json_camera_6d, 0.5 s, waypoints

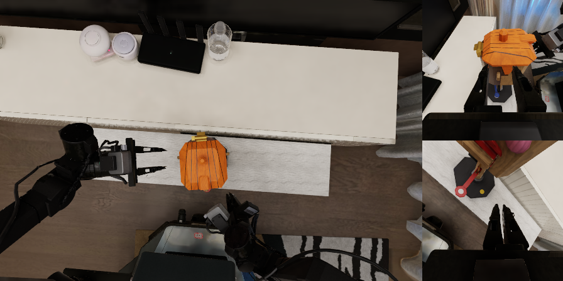R 56 162 745, -20 -67 71, 73 -59 -35, 4. L -112 43 611, 95 -6 30, 7 100 -2, 35. Camera 870, -1 -5 -100
{"right": {"position": [0.056, 0.162, 0.745], "rotation": [-0.651, -0.453, -0.609, 0.732, -0.588, -0.346], "gripper": 0.004}, "left": {"position": [-0.112, 0.043, 0.611], "rotation": [0.301, -0.045, -0.953, 0.073, 0.997, -0.024], "gripper": 0.035}}

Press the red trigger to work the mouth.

{"right": {"position": [0.042, 0.182, 0.785], "rotation": [-0.788, -0.406, -0.463, 0.592, -0.705, -0.390], "gripper": 0.003}, "left": {"position": [-0.120, 0.032, 0.688], "rotation": [0.401, -0.061, -0.914, 0.057, 0.998, -0.042], "gripper": 0.036}}
